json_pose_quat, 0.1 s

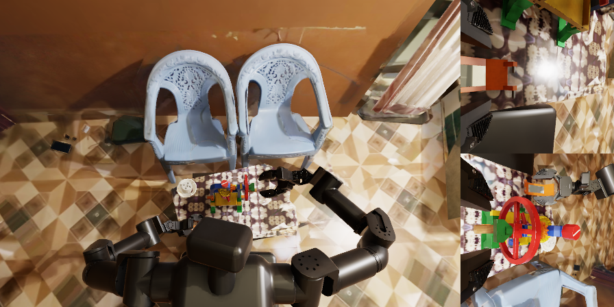R 404 -156 257, 1 77 -64, 100 4 7, 55. L 231 121 28, 8 -74 -67, -99 -11 0, 73. Camera 35 -27 1405, 43 2 -90, 2 -100 -1
{"right": {"position": [0.404, -0.156, 0.257], "rotation": [0.284, -0.618, -0.661, -0.316], "gripper": 0.055}, "left": {"position": [0.231, 0.121, 0.028], "rotation": [0.270, 0.682, -0.609, 0.302], "gripper": 0.073}}

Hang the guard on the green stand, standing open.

{"left": {"position": [0.232, 0.108, 0.015], "rotation": [0.269, 0.682, -0.610, 0.302]}}
